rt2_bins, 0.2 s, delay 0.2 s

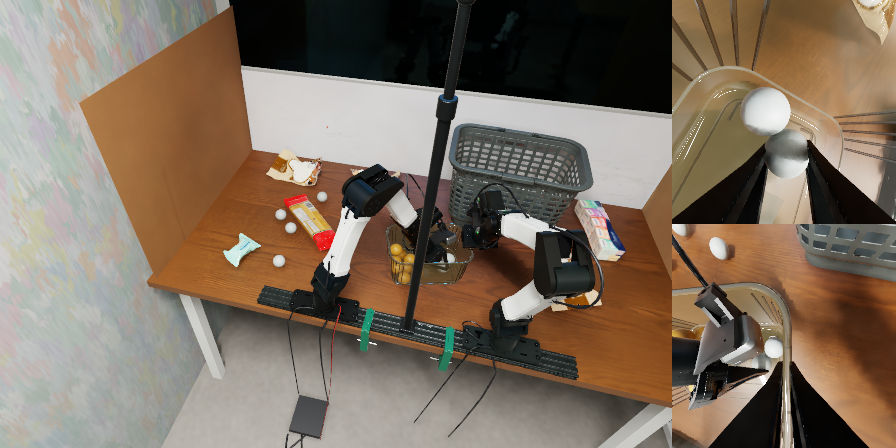R 282 -136 122, 47 25 -85, 27 -95 -13, 7. L 257 -76 26, 4 -64 -77, -71 -56 43, 34. Camera -691 41 1022, 71 18 -68, 25 -97 0

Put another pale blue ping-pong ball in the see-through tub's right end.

0 128 128 128 128 128 128 255 128 128 128 128 128 128 133
